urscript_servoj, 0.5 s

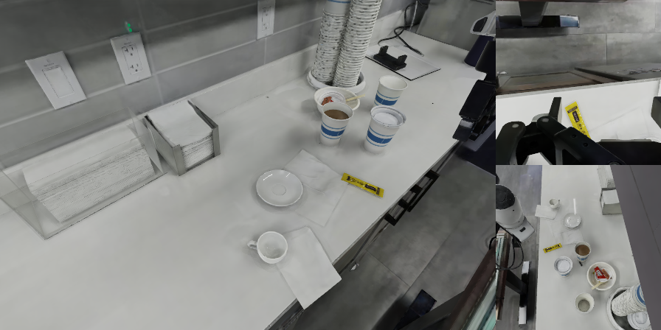R joints 1 -37 -7 -147 10 99 -4, 302 26 239, -18 28 -94, 5 96 27, 88. Camera 271 598 574, 52 -44 -73, -64 -77 1
servoj([0.0201, -0.6517, -0.1192, -2.5601, 0.1805, 1.7224, -0.0675])
rq_move(0)

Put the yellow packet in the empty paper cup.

servoj([0.0650, -0.4086, -0.0758, -2.4603, 0.1537, 1.7914, -0.0789])
rq_move(123)
